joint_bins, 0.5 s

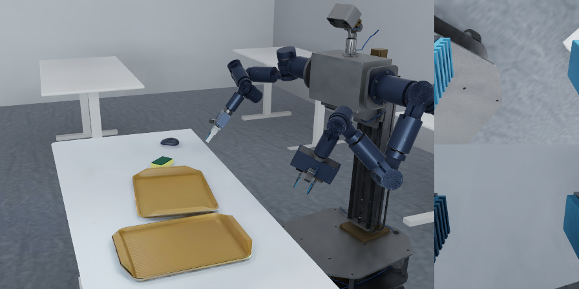R joints 166 -22 -20 136 24 -76 -62, 479 -484 104, 57 -17 -80, -49 -85 -17, 48. L joints -114 -91 126 -117 -34 113 -95, 462 192 110, 6 -42 -91, 61 -71 37, 48. Torso joints 542. Base. Head 0 52. Camera 1568 1405 870, -49 -80 -34, -86 52 0

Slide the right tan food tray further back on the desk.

128 128 128 128 128 128 128 130 128 128 128 128 128 128 128 131 128 148 124 134 128 128
